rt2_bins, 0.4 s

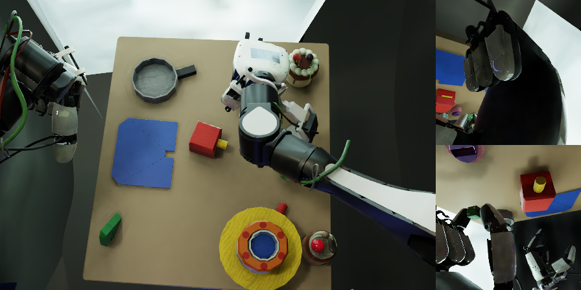R 552 -22 54, 21 72 -66, -96 28 0, 14, tips 44 93 64, 45 52 70, 22 75 5, 35 74 -9, 46 75 -28. L 435 269 72, -53 -43 -73, 75 16 -64, 89, tips 32 -133 75, 36 -16 79, 22 -73 14, 36 -74 -2, 50 -73 -16. Camera 174 10 870, 31 -1 -95, 5 -100 3

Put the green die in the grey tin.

0 149 203 126 129 126 95 255 128 128 128 128 128 128 128 128 128 128 128 128 128 128 128 128 128 128 128 128 128 0 128 128 128 128 128 128 128 128 128 128 128 128 128 128 128
